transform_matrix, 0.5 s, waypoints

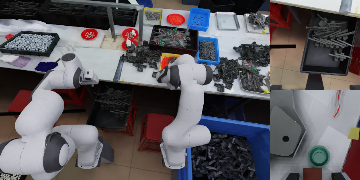R 546 -331 16, -1 -1 -100, -98 -20 1, 36. L 336 310 318, 2 0 -100, 3 -100 0, 78. Camera -183 -32 1155, 50 1 -87, 0 -100 -1
right matrix: 0.196 -0.981 -0.007 0.546 -0.981 -0.196 -0.009 -0.331 0.007 0.009 -1.000 0.016; gripper: 0.036
left matrix: 0.999 0.031 0.019 0.336 0.031 -1.000 0.005 0.310 0.019 -0.004 -1.000 0.318; gripper: 0.078

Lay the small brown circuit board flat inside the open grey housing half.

right matrix: 0.202 -0.979 -0.006 0.549 -0.979 -0.202 -0.006 -0.329 0.005 0.007 -1.000 0.011
